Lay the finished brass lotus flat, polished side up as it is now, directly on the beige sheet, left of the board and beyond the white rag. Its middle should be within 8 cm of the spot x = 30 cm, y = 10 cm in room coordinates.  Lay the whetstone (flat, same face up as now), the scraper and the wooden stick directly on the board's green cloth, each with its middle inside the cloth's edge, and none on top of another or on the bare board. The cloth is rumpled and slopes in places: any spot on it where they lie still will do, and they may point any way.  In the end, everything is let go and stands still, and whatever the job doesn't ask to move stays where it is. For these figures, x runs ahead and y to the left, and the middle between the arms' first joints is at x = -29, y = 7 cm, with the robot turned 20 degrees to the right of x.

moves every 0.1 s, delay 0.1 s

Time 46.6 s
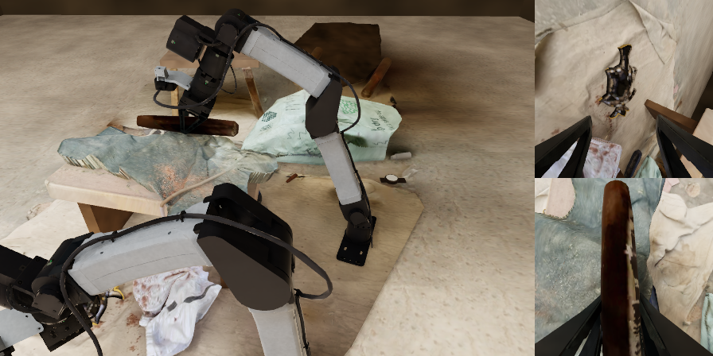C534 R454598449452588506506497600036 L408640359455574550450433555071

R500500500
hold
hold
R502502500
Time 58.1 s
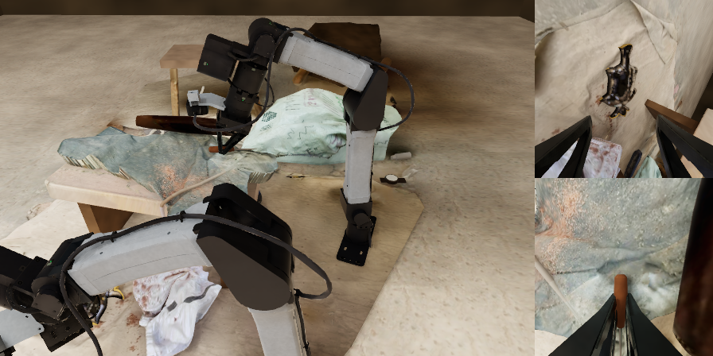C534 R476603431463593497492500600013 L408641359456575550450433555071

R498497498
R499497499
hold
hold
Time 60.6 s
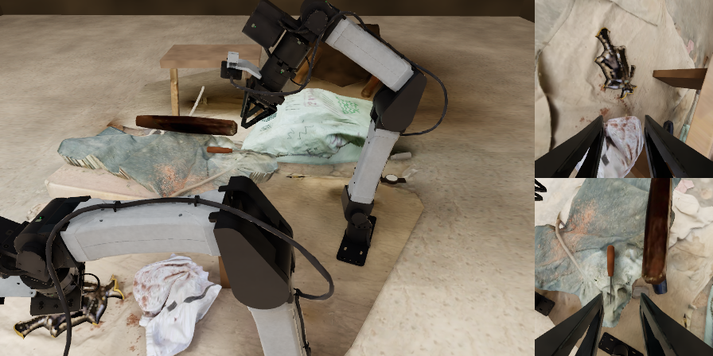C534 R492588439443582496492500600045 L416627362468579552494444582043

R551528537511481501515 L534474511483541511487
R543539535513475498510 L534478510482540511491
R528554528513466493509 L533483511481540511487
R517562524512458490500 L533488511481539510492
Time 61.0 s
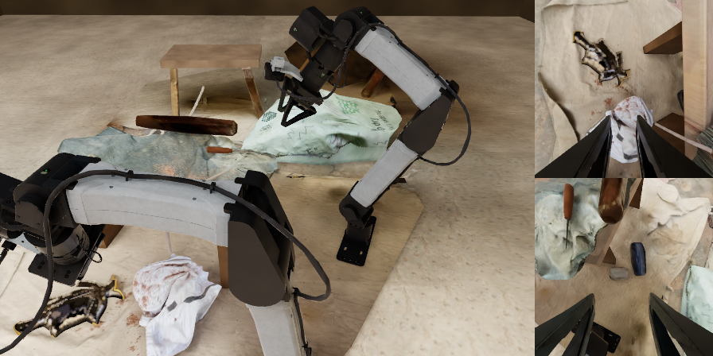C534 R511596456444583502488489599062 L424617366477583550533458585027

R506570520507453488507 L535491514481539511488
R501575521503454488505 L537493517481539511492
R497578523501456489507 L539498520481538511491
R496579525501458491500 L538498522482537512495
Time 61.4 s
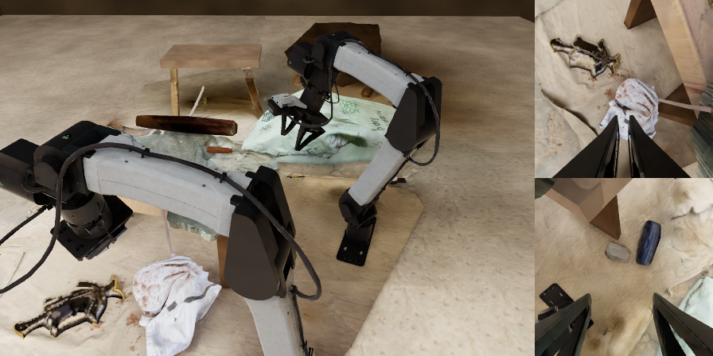C534 R516619464460591487450491586071 L433614373487589543567476571012

R494577522503459494506 L533499518485532512495
R494577520505460495500 L529498514487527512500
R485574505505464498500 L522497507491520510496
R477570492504468501500 L516496503493515508500
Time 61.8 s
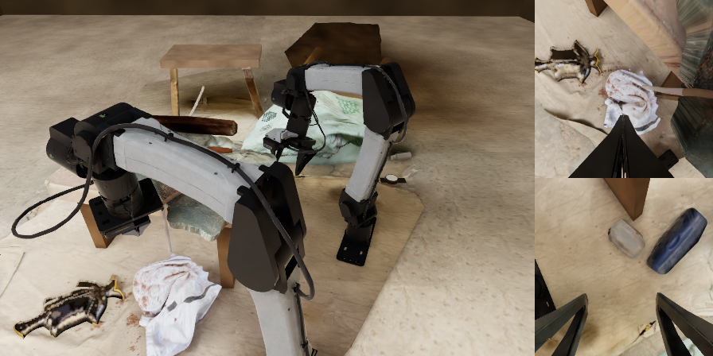C534 R513643471477594474421497561077 L443616382491594534588491547001

R472556482503473503500 L509495499495509506500
R472544481502478504500 L506495497497505505500
R474531485501482503500 L505494496498503504500
R477525485500483501500 L505494496499502503500
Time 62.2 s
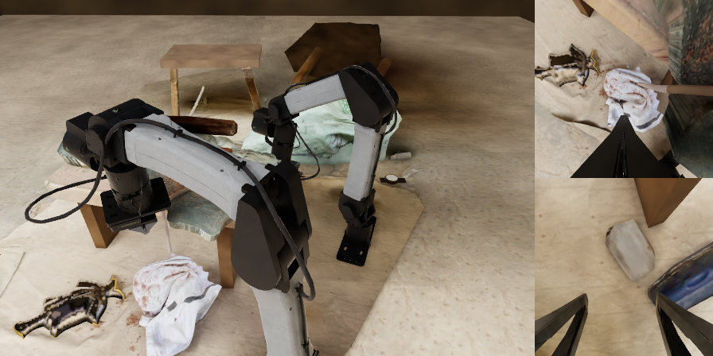C534 R505659466483594472407493536077 L445617383490595530591496540000

R483520487498486499500 L505493497500502503500
R488515489498488499500 L505492498500502503500
R494509494498493499500 L505493499501502502500
R499505495498496499500 L503496499
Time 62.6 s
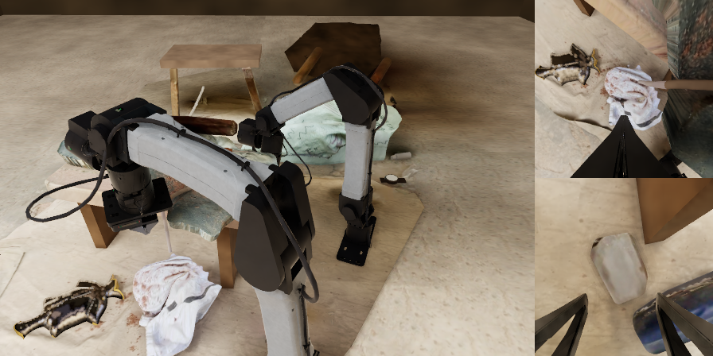C534 R498665462485594470403492522077 L446616382489595530592498539000

R503504496498498498500
R504504495497498497500
R504504495497499497500
R505505495497499497500
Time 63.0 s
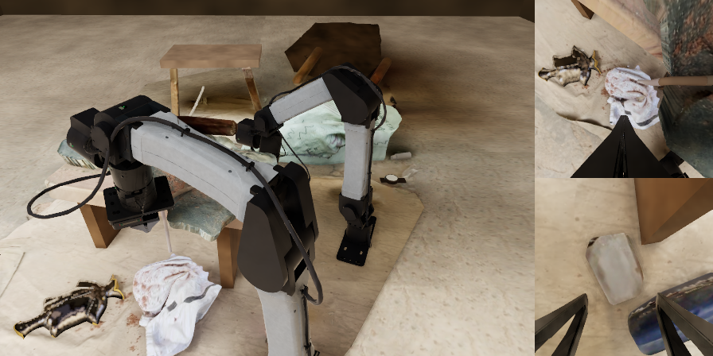C534 R497665463485594471403490521077 L446615382488595530592499538000

R506504494497499497500
R505503494497499497500
R505502495498499498500
R504502496
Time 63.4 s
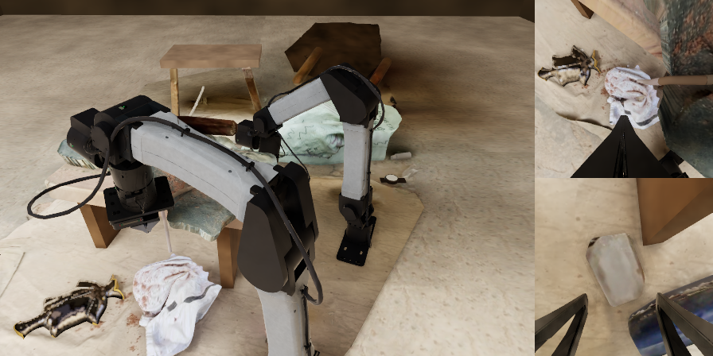C534 R497666462486594470402492520077 L446615382488595530592499538000

R503501497
R503501497
R502501498
R502500498
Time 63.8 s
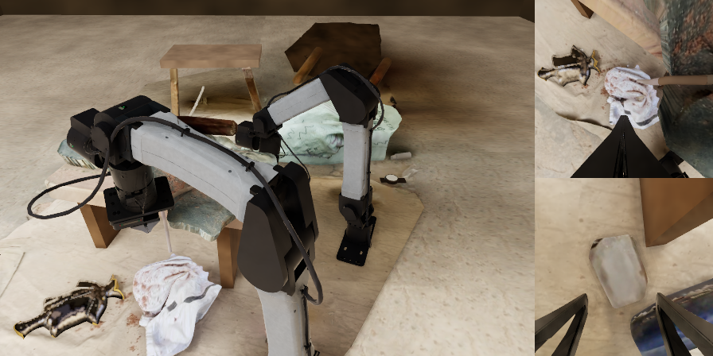C534 R498666462487594469402493519077 L447615382489595530592499538000

hold
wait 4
L505501504
L509502508
L514501512
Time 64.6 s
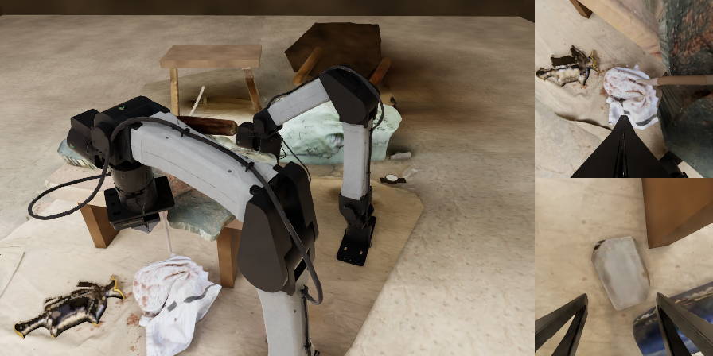C534 R498666461488594468402494519077 L447616382490595530593498538000

L515498514
L514494511501498504500
L511493508501497504500
L511494506501497504500
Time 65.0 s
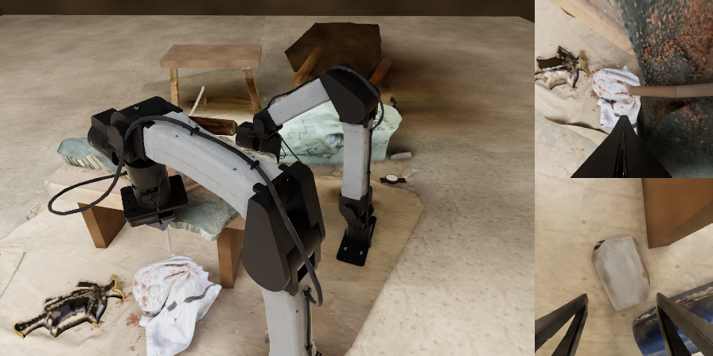C534 R498666461488594468402494519077 L452617386492595529593497536000

L514494508501497502500
L515494509502498502500
L515494509502498502500
L515494509503498502500
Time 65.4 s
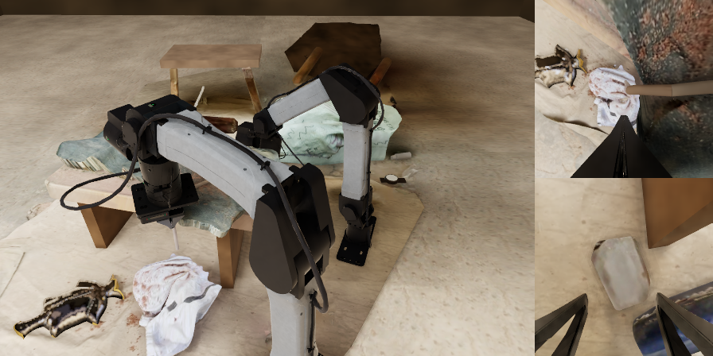C534 R498666461488594468402494519077 L456617387490596528593499536000

L515493509503498502500
L514493510503498502500
L514494510503498502500
L508494508503498502500
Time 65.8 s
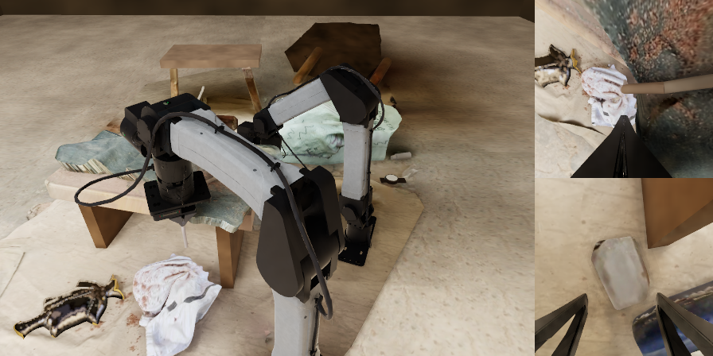C534 R498666461487594469402493519077 L461617389490596527593499536000

L504494506503498502500
L500493504503498502500
L500494504503498502500
L500494504503499502500
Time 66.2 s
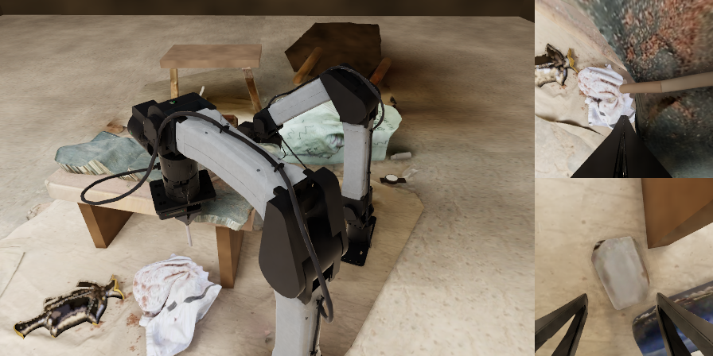C534 R498666461487594469402493519077 L463617390491596528593499537000

L500494504503499502500
L500494504503499503500
L499494504502499502500
L498496503
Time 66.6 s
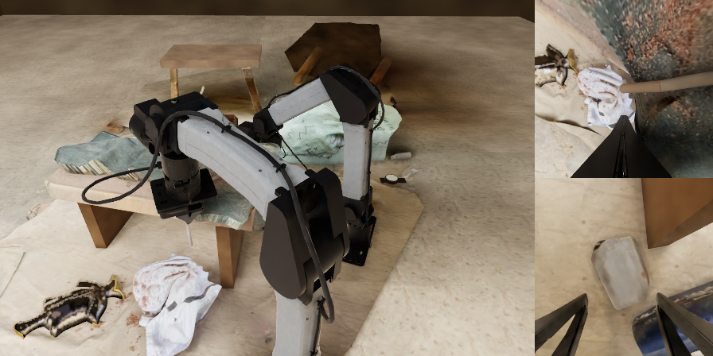C534 R498666461487594469402493519077 L463617390490595528593499538000

L497498502
L497498502
L497498502
L497498502
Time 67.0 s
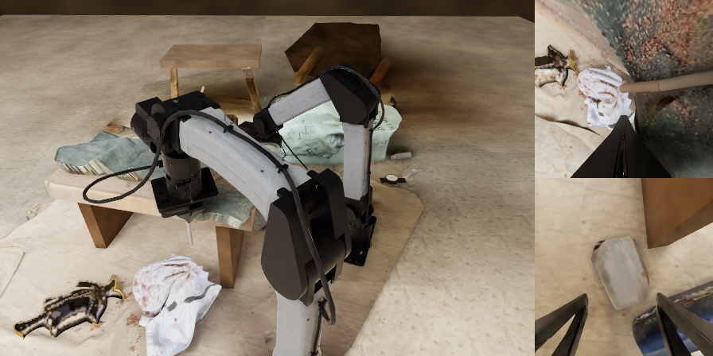C534 R498666461487594469402493519077 L463616390489595529592499538000

L497498502
hold
L501504497
L501505497
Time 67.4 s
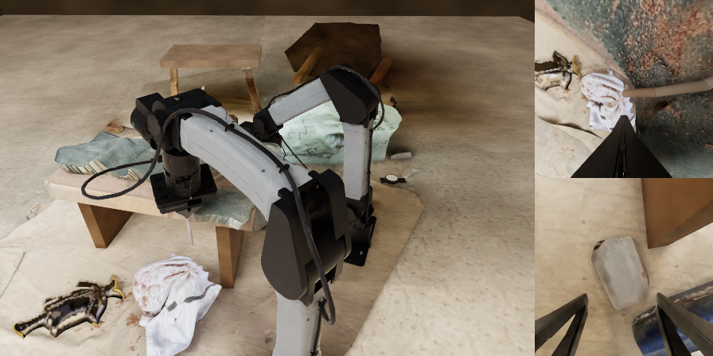C534 R498666461487594469402493519077 L462615392487594531592500538000

L501505497
L501505497
L501504497
L501504497
L501503498
L501502498
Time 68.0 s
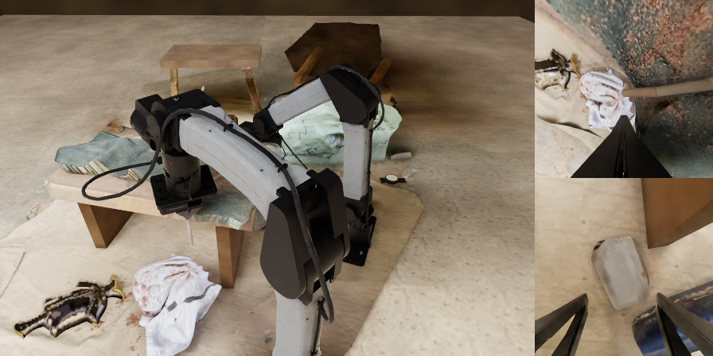C534 R498666461487594469402493519077 L463615391488595530592499538000

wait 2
R498503496500497499500 L493500495
R496505492500494499500 L487499492
R495508489500491498500 L479497486501500501514
R495511488500490498500 L475492482502499502508
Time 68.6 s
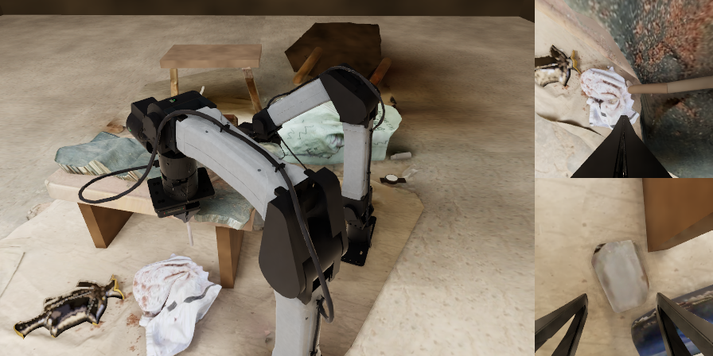C534 R498666460488594468402493516077 L461616389489595528592499539001

R497515491500491498500 L474482471505496503529
R498519493500493498500 L474475462506493504522
R499521496500495499500 L475471455507491505539
R499521497500496499500 L478469453508490505526
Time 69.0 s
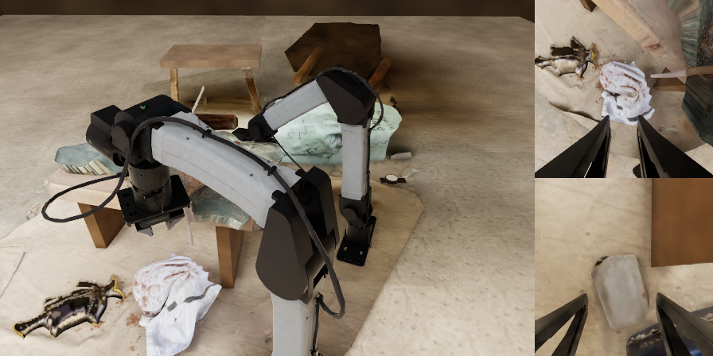C534 R497668456492594467401494508077 L451613379485594529587499549037

R498517499 L484469460508492506530
R497512500 L488470466508494506517
R497509501501499499460 L494475478506498505516
R498508501501499499460 L497479485505499505507
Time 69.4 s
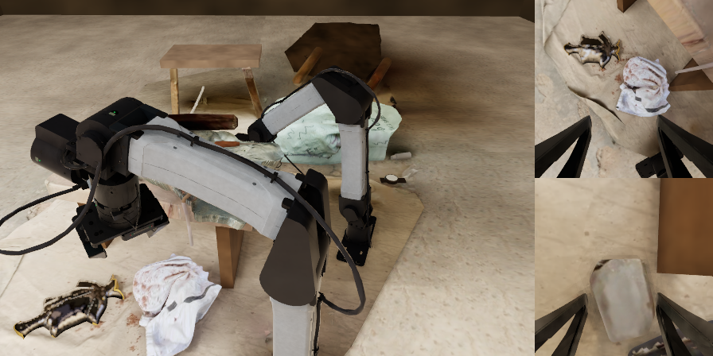C534 R497671455492594467400493506070 L443607364478592531580499560074

R506502503500501497470 L500486495504502503500
R510495506500504497470 L502490499503502502500
R521487515500511497470 L502491502503503503500
R531480523500517497490 L501492502502502503500
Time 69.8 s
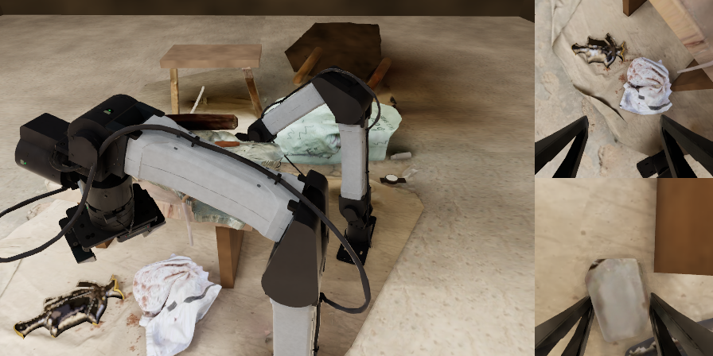C534 R497671456491594467400493507063 L442604361476591533579498561079

R537469532501523498490 L500493502502502503500
R538464533501525498490 L500493501502502503500
R540456534500530498490 L500493501502501503500
R540449535499533498490 L500493501502501502500
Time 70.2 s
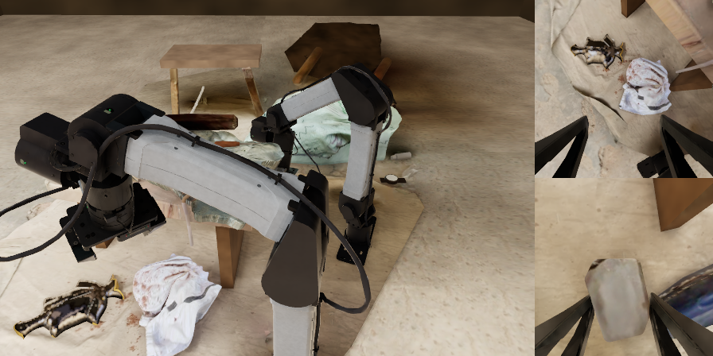C534 R508663466484594470405493530063 L442604362476591534580498560079

R533435528500535501490 L500494500
R528426516500534503490 L500496500
R519419495501531507490
R512416480500529510490
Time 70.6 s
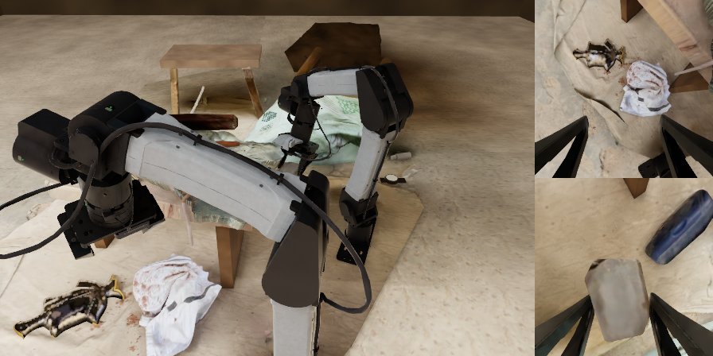C534 R518644477473594482421489561063 L442603362475590536580499560079

R506414472502528516490
R503414471503528519490
R501415472503529522490
R498415473501528524490
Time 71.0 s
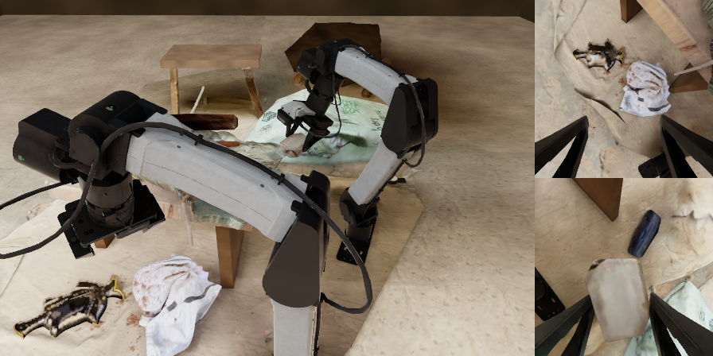C534 R521618470456590499441473576063 L442602362475590536580499560079

R489421472494528525490
R479425470487527526490
R463437467478523522490
R451445466472520518490
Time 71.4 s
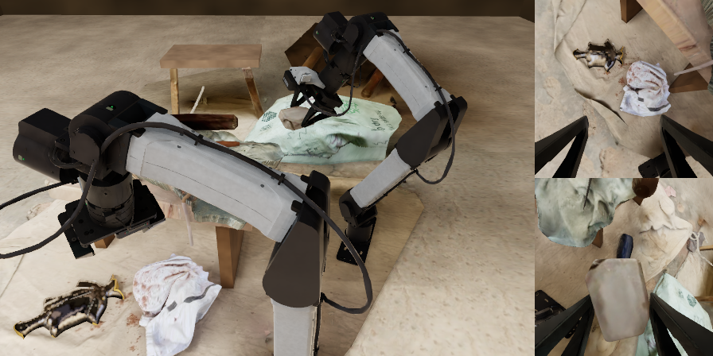C534 R519594459439579509467464587063 L442602362475590536580499560079

R438461469473519510490
R426475476475521503490
R417486481483522500490
R412487483491523501490
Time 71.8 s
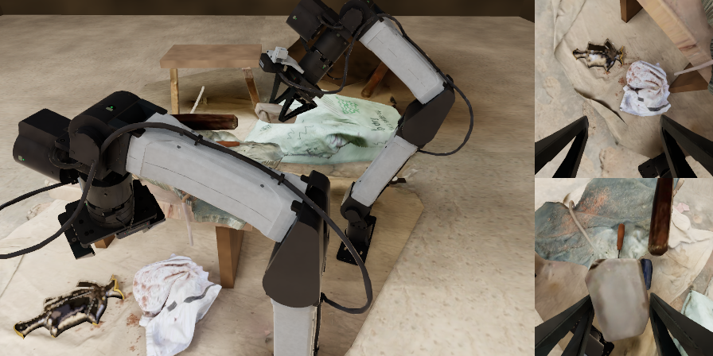C534 R503587443440580491471489595063 L442603362475590536580499560079

R410486483497522505490
R412481481501520510490
R414480481502519514490
R415482481503517515490
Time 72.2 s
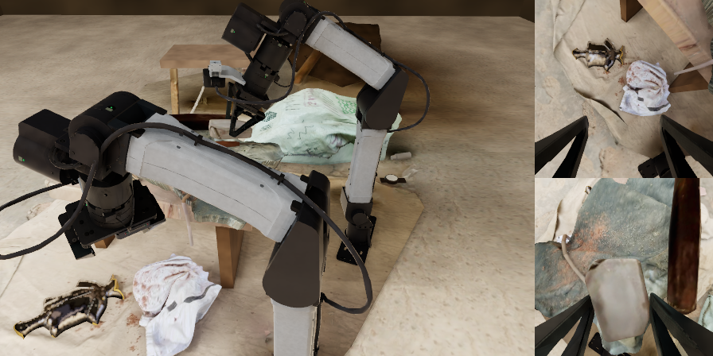C534 R479590432449586494480495598063 L442603362475590536580499560079

R425484484503515516490
R434486488502513517490
R450490495502511514490
R460490499502509511490
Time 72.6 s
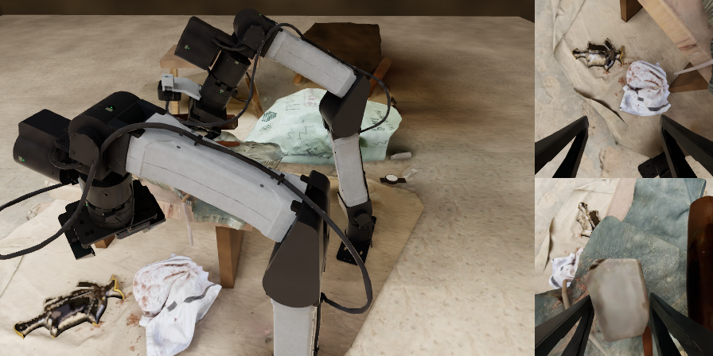C534 R460593425447585501488491599063 L442603362475590536580499560079

R466492502502507509490
R472498503502506505490
R480505504503505502490
R482507505503504501490
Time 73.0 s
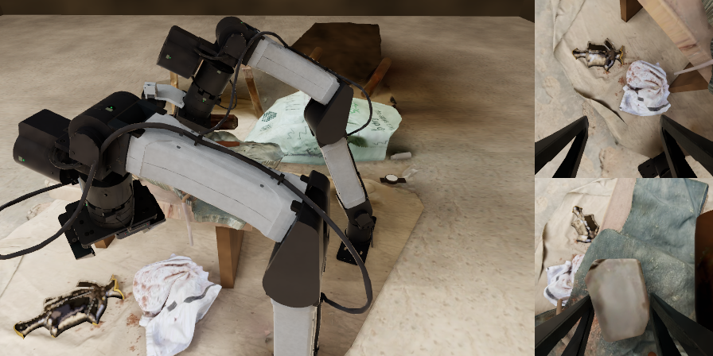C534 R453596424448586504491490599063 L442603362475590536580499560079

R485507505503504501490
R484506505503503502490
R484501505502503504490
R484501505502503504490
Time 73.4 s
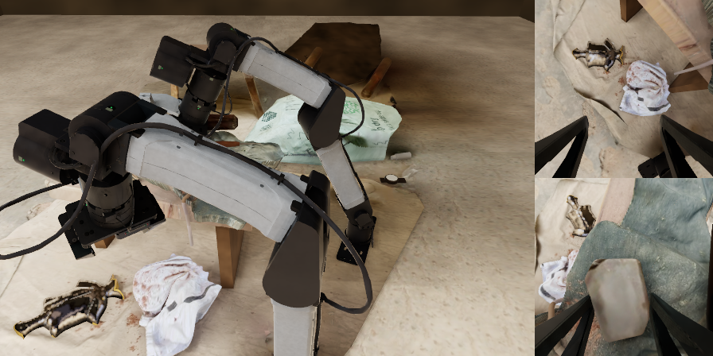C534 R453600424453588506491489599063 L442603362475590536580499560079

R484501505502503504490
R484501505502503504490
R484500505502503504490
R484500505502503504490
R484500504502503505490
R485500504502503505490
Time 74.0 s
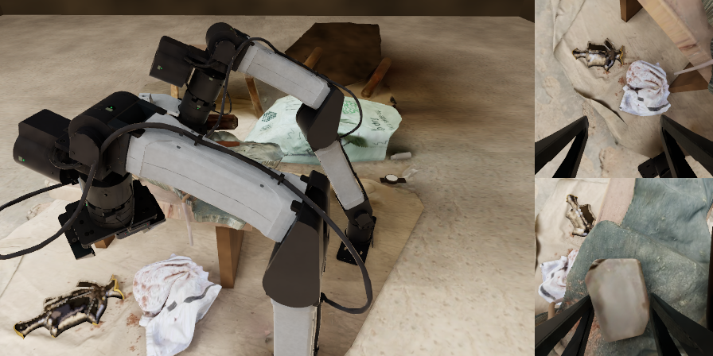C534 R453600424454588506491489599063 L442603362475590536580499560079

R485500503502503505490
R485500503501503505490
R485500503501503505490
R485496503501503505490
R486492503501503505490
